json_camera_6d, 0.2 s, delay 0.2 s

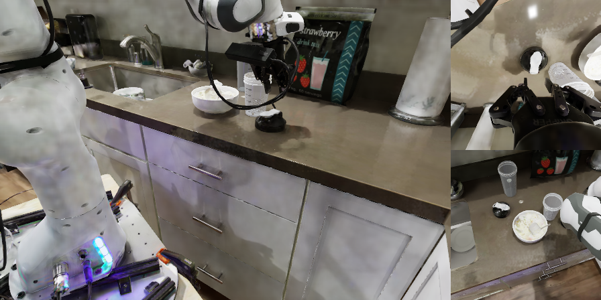R 148 -173 762, 25 69 68, -68 -37 63, 50. Camera 352, 0 -86 -51
{"arm": {"position": [0.148, -0.173, 0.762], "rotation": [-0.688, 0.621, -0.376, -0.682, -0.375, 0.628], "gripper": 0.050}}

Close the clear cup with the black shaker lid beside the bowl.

{"arm": {"position": [0.159, -0.146, 0.789], "rotation": [-0.700, 0.622, -0.351, -0.664, -0.383, 0.642], "gripper": 0.050}}
